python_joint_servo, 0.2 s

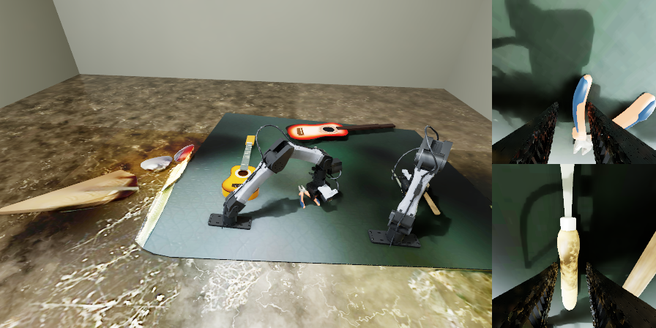R joints -29 104 65 -50 0 -30, 271 -513 17, 0 -1 -100, 0 -100 1, 43. L joints -63 134 111 -65 0 80, 212 -46 14, 1 -2 -100, -60 80 -2, 44. Camera -812 170 914, 81 11 -57, 14 -99 0
right.servo_j([-0.510, 1.812, 1.128, -0.880, -0.001, -0.528])
right.gripper.move(0.043)
left.servo_j([-1.094, 2.345, 1.929, -1.130, -0.001, 1.402])
left.gripper.move(0.044)

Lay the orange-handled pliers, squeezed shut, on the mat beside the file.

right.servo_j([-0.456, 1.706, 1.176, -1.046, -0.001, -0.483])
right.gripper.move(0.044)
left.servo_j([-1.079, 2.317, 1.964, -1.223, 0.000, 1.399])
